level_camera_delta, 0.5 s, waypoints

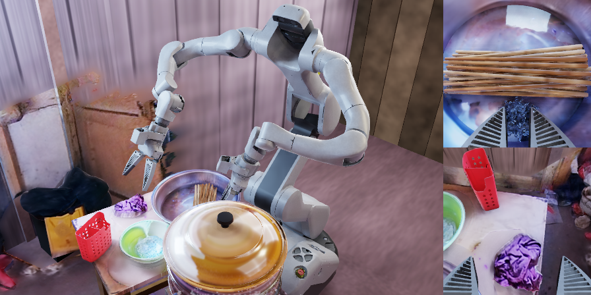R -331 1148 1453, -42 82 -39, -68 0 73, 119. L 5 1225 1409, -40 91 4, 7 -1 100, 32. Base. Camera 1274, 0 56 83, 100 0 0

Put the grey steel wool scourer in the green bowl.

R500500500500500500501 L490427498500492514496 B500500500
